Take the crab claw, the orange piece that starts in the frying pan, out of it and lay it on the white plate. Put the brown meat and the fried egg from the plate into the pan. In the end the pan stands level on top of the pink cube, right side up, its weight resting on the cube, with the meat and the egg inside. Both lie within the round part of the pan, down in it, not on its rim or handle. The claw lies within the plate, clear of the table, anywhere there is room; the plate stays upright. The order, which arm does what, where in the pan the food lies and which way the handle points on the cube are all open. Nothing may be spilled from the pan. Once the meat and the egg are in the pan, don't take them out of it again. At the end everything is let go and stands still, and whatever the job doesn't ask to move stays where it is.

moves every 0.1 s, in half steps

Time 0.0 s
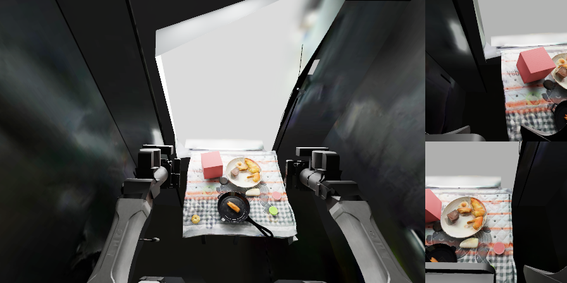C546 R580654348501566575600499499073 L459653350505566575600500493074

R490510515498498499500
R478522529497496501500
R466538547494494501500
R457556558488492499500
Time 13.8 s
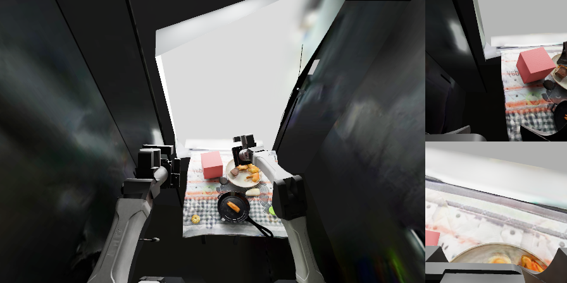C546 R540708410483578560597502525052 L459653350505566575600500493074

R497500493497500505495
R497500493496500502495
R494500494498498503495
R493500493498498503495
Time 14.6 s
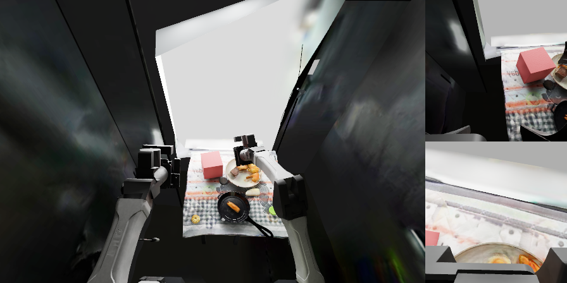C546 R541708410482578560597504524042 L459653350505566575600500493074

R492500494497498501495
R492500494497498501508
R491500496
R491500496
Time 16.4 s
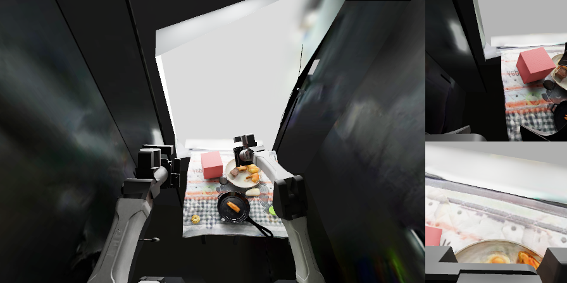C546 R540708408481580557597505524040 L459653350505566575600500493074

R497486508505498496516
R499486509505500496516
R499486509505500496508
R510486514507502497500
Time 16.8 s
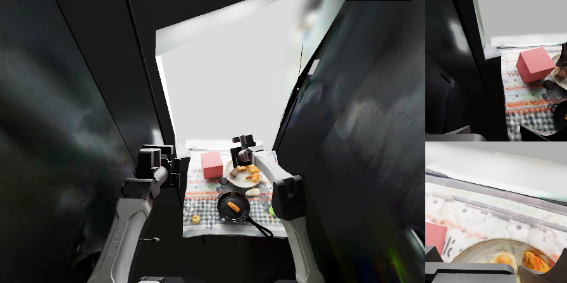C546 R538707407481580556596505526057 L459653350505566575600500493074

R509488516506502499500
R508488513506502499500
R508490513
R507500504
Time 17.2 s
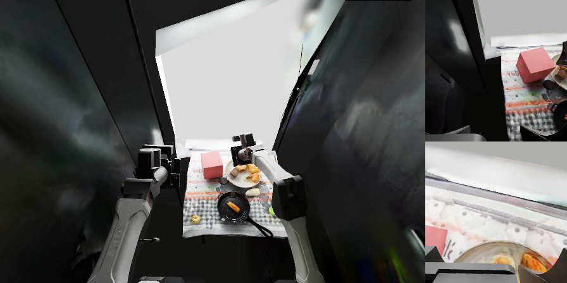C546 R539706408481579558597504526057 L459653350505566575600500493074

R504500505
hold
hold
hold
R502500504
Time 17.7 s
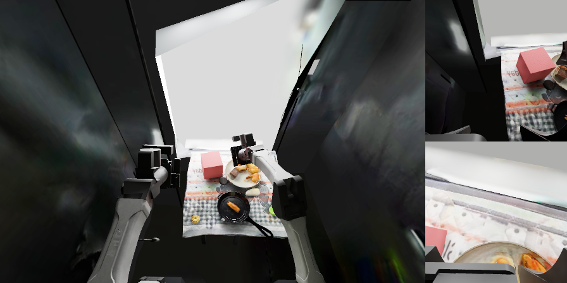C546 R539706409481579558597504526057 L459653350505566575600500493074

R506500506
R507504504
R507512500
R508522496
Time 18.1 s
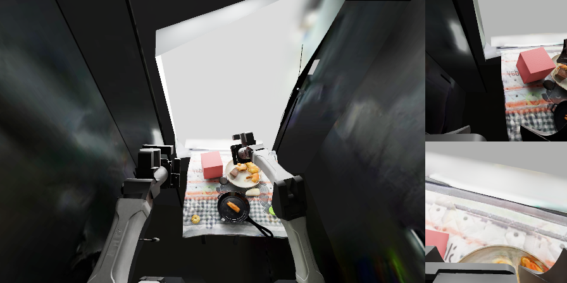C546 R539704410481578560596503526057 L459653350505566575600500493074

R508526496
R508528496
R507532493
R508534491494500498500
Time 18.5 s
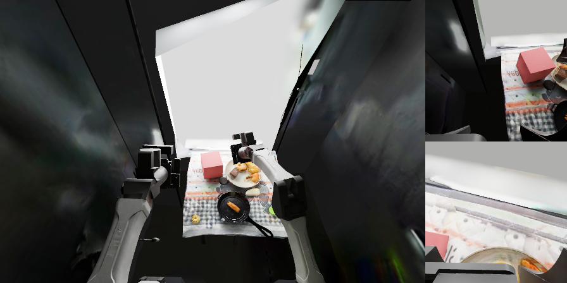C546 R538703411481577561596503526057 L459653350505566575600500493074

R509534489492500497500
R510536485489500498500
R510536485489500498500
R508536484489500498500
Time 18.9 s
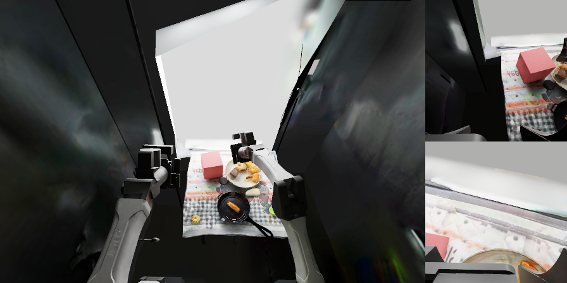C546 R538703411481576562596503526057 L459653350505566575600500493074

R510536485489502498500
R507534486491502499500
R506528487493500500500
R504518491
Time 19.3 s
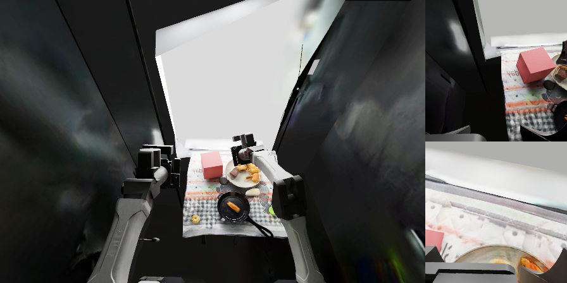C546 R540707410482579559597503526057 L459653350505566575600500493074

R501508496
hold
hold
hold
R499502497
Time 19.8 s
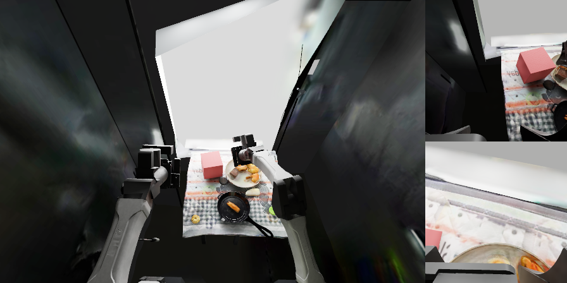C546 R540707410482579559597503526057 L459653350505566575600500493074

R499504497
R499504497
R499504494
R499502494
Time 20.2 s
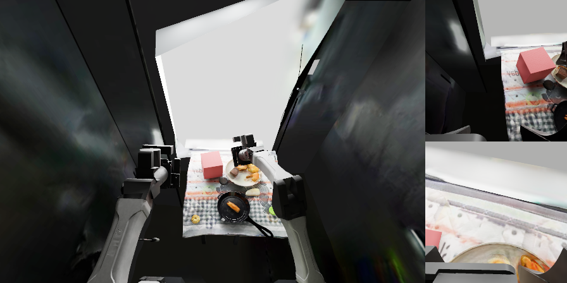C546 R540708410482578559597503526057 L459653350505566575600500493074

R499504494
R499502494
R499502494
R499502494
R499502494
R499502494499500497500
R501502496499500494500
R501502496
R498502496
R498502496
R498502496
R498502496
R498502496
R498502496
R498502496
R498502496500500493500
R498502496501500491500
R501502496501500491500
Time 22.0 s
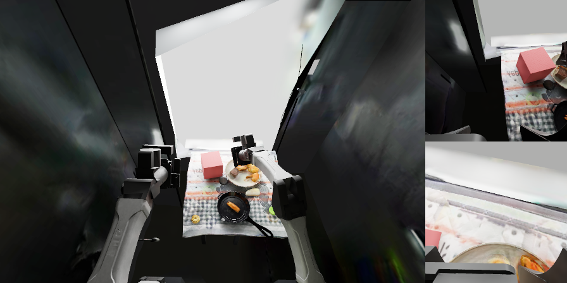C546 R540708410482578560597502526057 L459653350505566575600500493074

R502502497500500493500
R502502497
hold
R502502497
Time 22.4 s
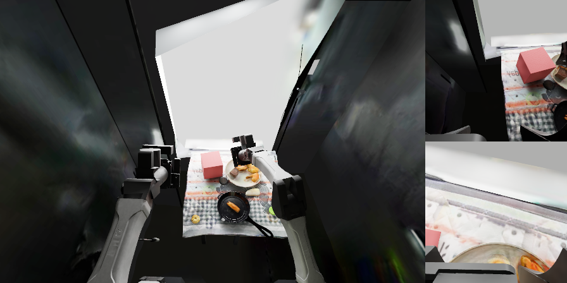C546 R540708410483578560597501526057 L459653350505566575600500493074

R504500498
R504500498
hold
R501500498498502499495
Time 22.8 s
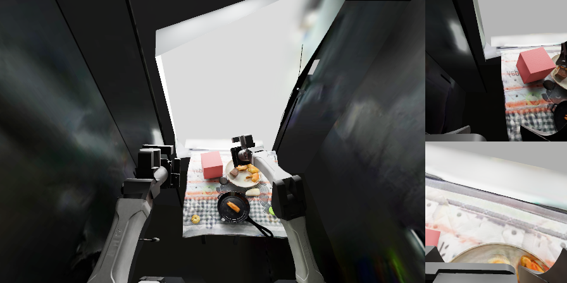C546 R540708410484578560597500526057 L459653350505566575600500493074

R501500498498502499495
R503500499500502500495
R497498498499500502495
R497500498499500502495
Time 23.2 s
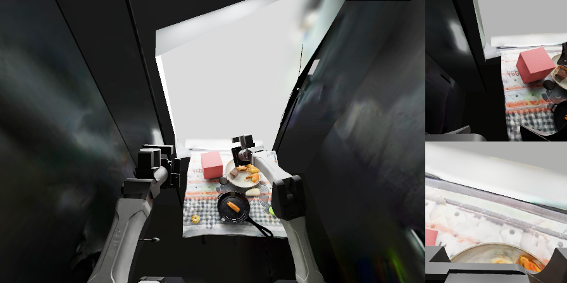C546 R541708410486579560597498526048 L459653350505566575600500493074

R496500499499500502495
R497500498499500502495
R498500499501500503495
R498500499499500502495
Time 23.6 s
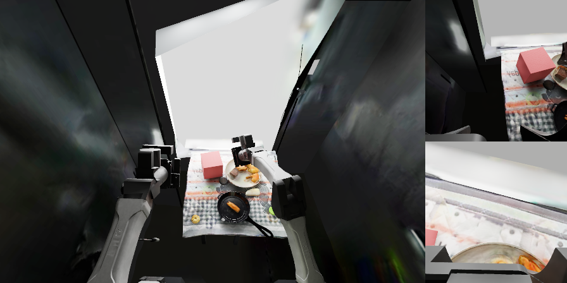C546 R541708410486579560597498526047 L459653350505566575600500493074

R497500498499500502508
R496500499
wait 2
R494488506502500504500
R492476512507500504500
R491464518508500506500
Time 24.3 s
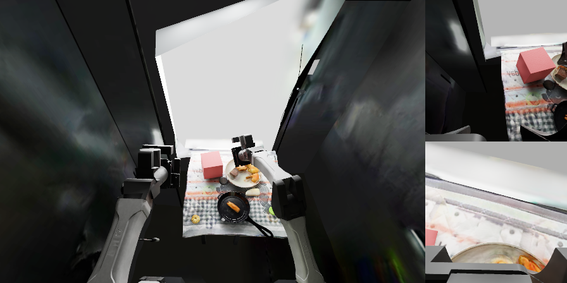C546 R541708410486579560597498526047 L459653350505566575600500493074

R489452524513500506500
R488426526517500507500
R485400531522500510500
R487370523528500512500
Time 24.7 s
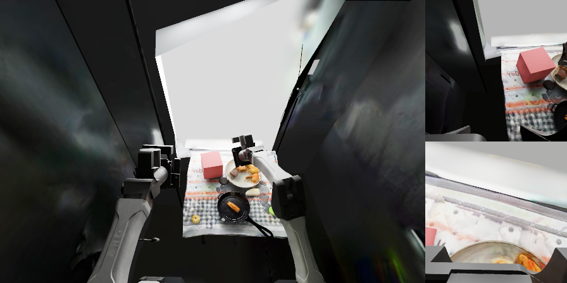C546 R541708409487580559597497525047 L459653350505566575600500493074

R485340516534500513500
R484346513533500512500
R483354489528510512500
R482380462521520512500
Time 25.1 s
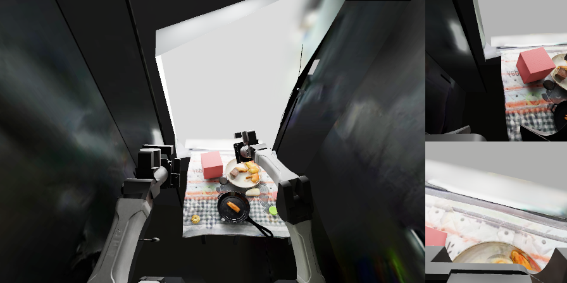C546 R542696407488575565597496522047 L459653350505566575600500493074

R480404439512526511500
R474414435512532511500
R474416435514536512500
R478418440516538513500
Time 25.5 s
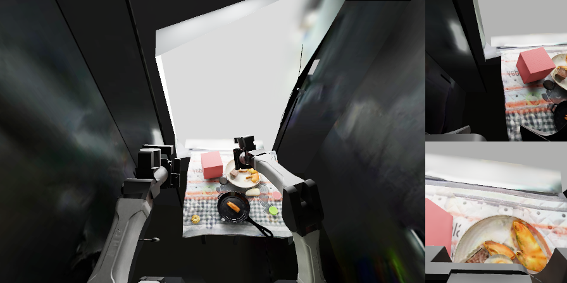C546 R540693393499578563599495509047 L459653350505566575600500493074

R475420440516538513500
R473426436514540514500
R470434430514540514500
R472438455516530515500
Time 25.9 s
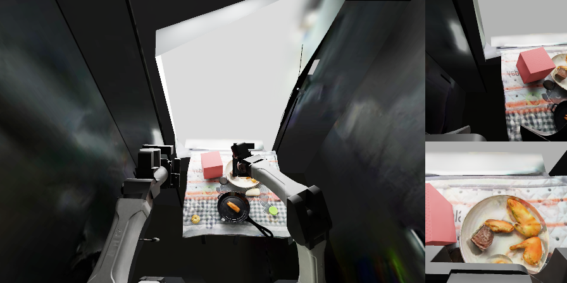C546 R538691380510578562599493492047 L459653350505566575600500493074

R469442456516530515500
R469448448514530514500
R465452434513532513500
R462448453516526515500
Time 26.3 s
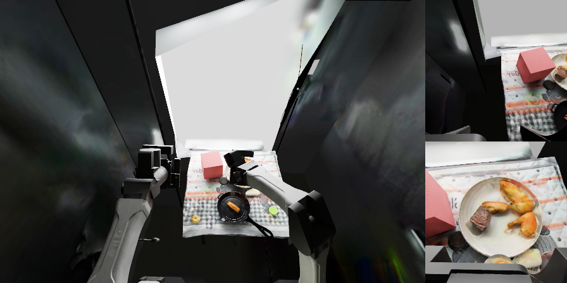C546 R535691368520579558597491479047 L459653350505566575600500493074

R459450456518528517500
R461452450515530517500
R455458437515534517500
R455458456517528518500
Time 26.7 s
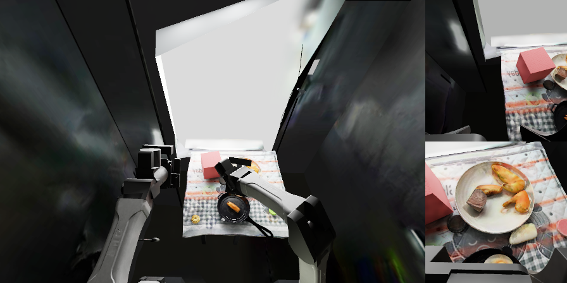C546 R531691357528579554594488468047 L459653350505566575600500493074

R454460457517530521500
R457462452516534520500
R453464440516536520500
R449462461518530524500
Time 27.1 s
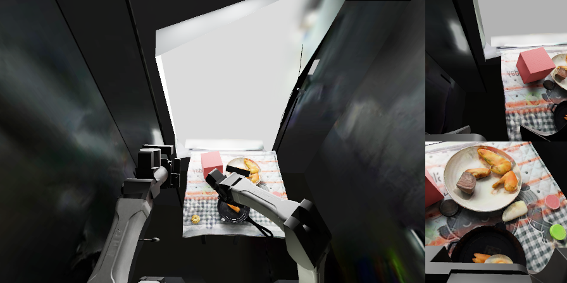C546 R528692345537579549589485457047 L459653350505566575600500493074

R447480467519530525500
R452498468518532524500
R458500477514526522500
R466522487511518519500
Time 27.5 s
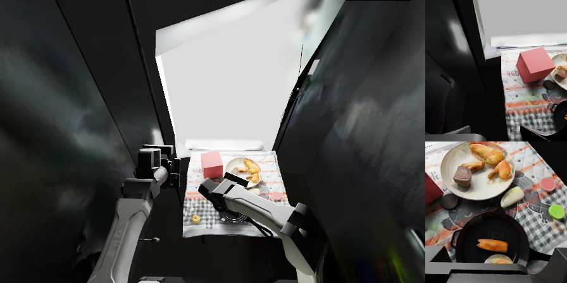C546 R524693339539578549584491446047 L459653350505566575600500493074

R476536501509512516500
R482544502506508513500
R479528506507506512500
R479522506505504511500
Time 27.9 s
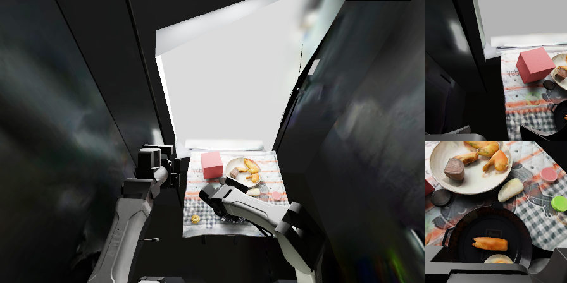C546 R524700338540578548582493443047 L459653350505566575600500493074

R476520508506502513500
R477520506504502512500
R479518503503502509500
R478516504503502509500
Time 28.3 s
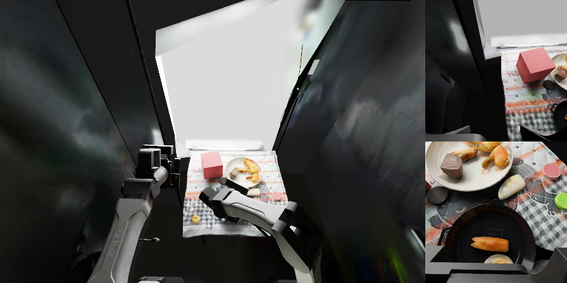C546 R524703339540578548582493443047 L459653350505566575600500493074

R477514506504502512500
R477514506504502512500
R477514506504502512500
R477512506504502512500
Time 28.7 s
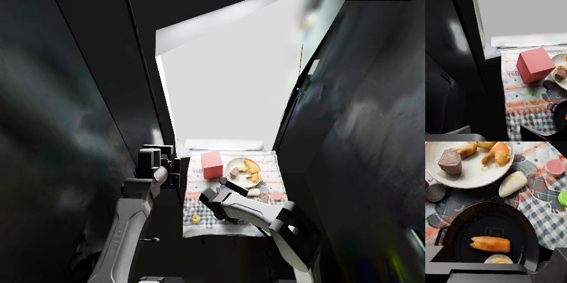C546 R524706339540578549582494443047 L459653350505566575600500493074

R477506506502502511500
R477500506504502512500
R476498508504502512500
R477496506504502512500
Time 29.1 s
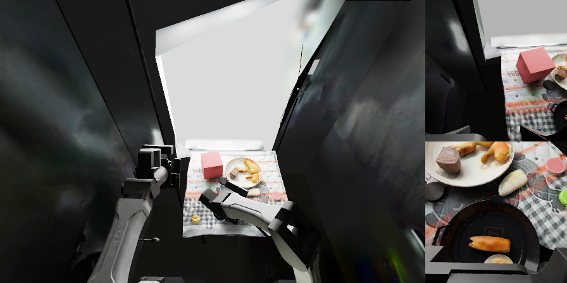C546 R524707339540578549582493443047 L459653350505566575600500493074

R476496508504502512500
R478496504503502509500
R482496502502500508500
R484496502501500506500
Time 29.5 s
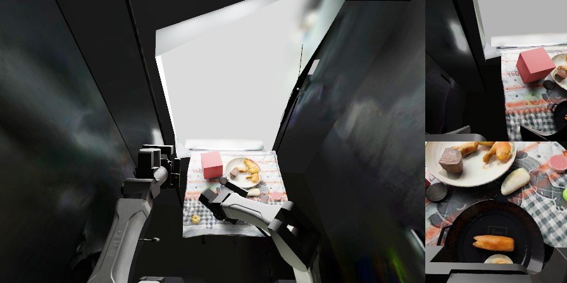C546 R523707339538578549581497442047 L459653350505566575600500493074

R489496502
R493496503
R493496503
R495496504
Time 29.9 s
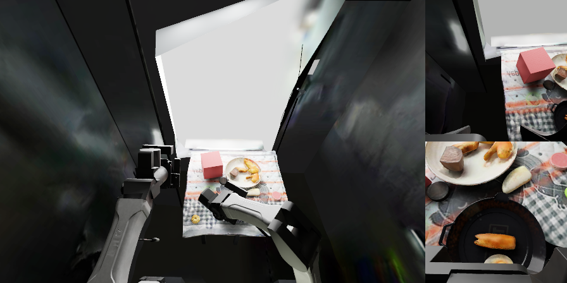C546 R522707339538578549581497442047 L459653350505566575600500493074

R495496504
R498498503
hold
hold
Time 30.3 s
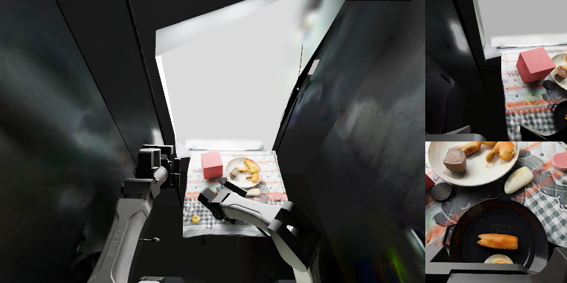C546 R521706339537578550581498442047 L459653350505566575600500493074

hold
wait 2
R503498499500500500514
R501498498500500500511
R501498498500500500505
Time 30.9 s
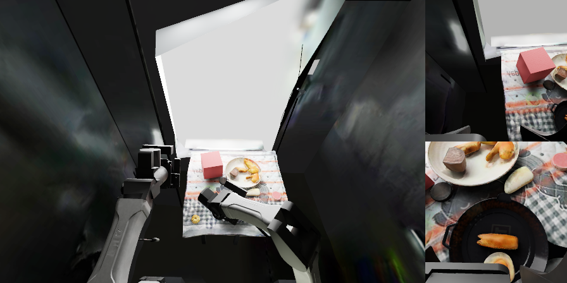C546 R521706339537578550581498442059 L459653350505566575600500493074

R503498499
R501498498
R501498498
R503500499
R501478498
R498456496
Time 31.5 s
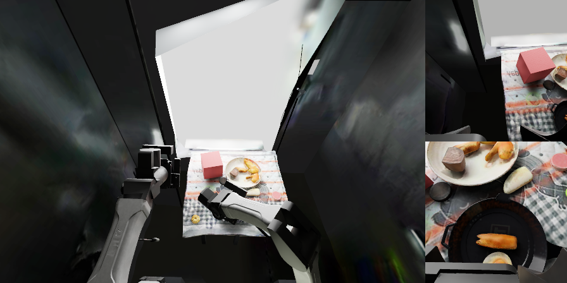C546 R522706339538579549581496442056 L459653350505566575600500493074

R494428498
R485408504507500507500
R488418507506490509500
R494430508505480511500
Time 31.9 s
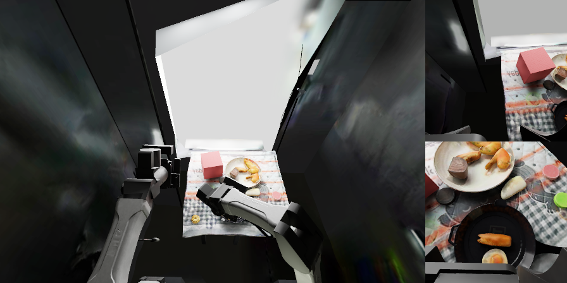C546 R522698338539579548582494443056 L459653350505566575600500493074

R504452505500466507518
R508470503493456503518
R522486493488448497508
R530496491484446492500
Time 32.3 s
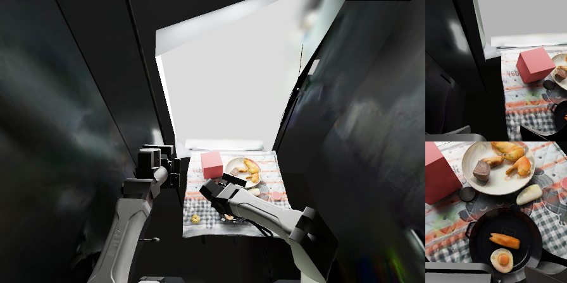C546 R519692340526580555591499458075 L459653350505566575600500493074

R531498489484444492500
R528496490486442493500
R528496490486442493500
R528498490486440493500
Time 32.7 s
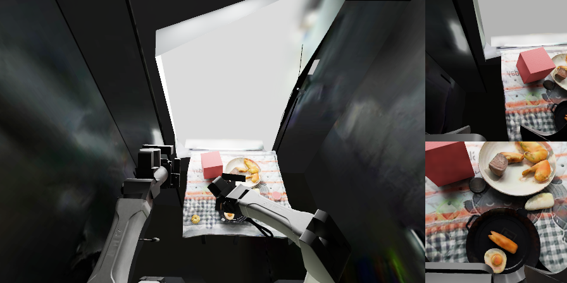C546 R522693340512583554599495486075 L459653350505566575600500493074

R527498492487440494500
R525500491486440496500
R523498491488440497500
R522498493488440497500
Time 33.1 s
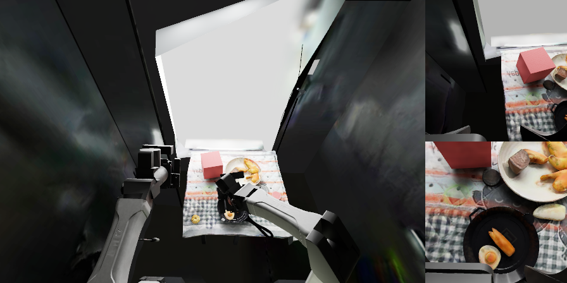C546 R525694340501587550599493510075 L459653350505566575600500493074

R523498491489440498500
R522498493491440499500
R522498493491440499500
R519498493491440499500
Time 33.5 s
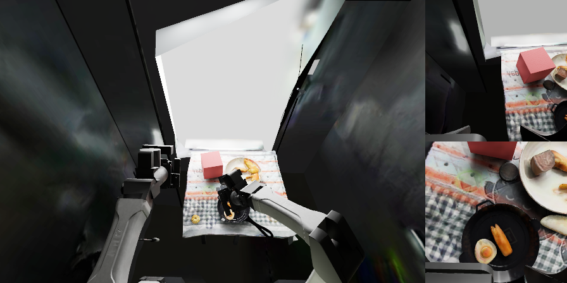C546 R527695340488590542591494540075 L459653350505566575600500493074

R519498493491440499500
R519498493491440499500
R521498494492442502500
R517496499493442503500
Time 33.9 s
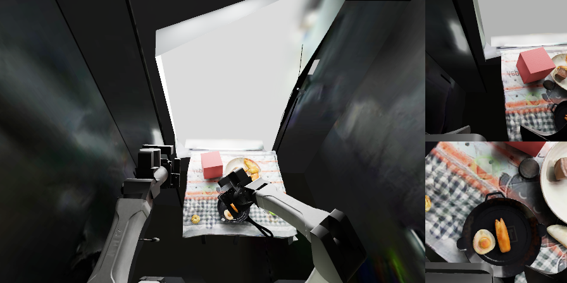C546 R530695338479593531578497563075 L459653350505566575600500493074

R512496503496450502500
R507494504498458503500
R501492510501470503500
R501496510501482503500
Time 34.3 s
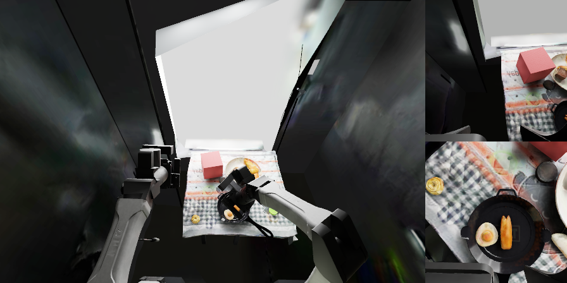C546 R532695338473593525565499576075 L459653350505566575600500493074

R501498510502490501500
R504500508
R504500508
R504500508
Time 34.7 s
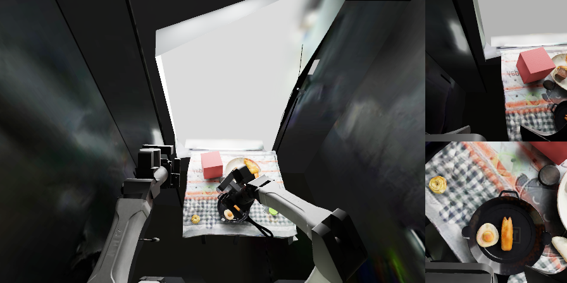C546 R531695338472593524562499578075 L459653350505566575600500493074

R504500508
R504500505
hold
hold
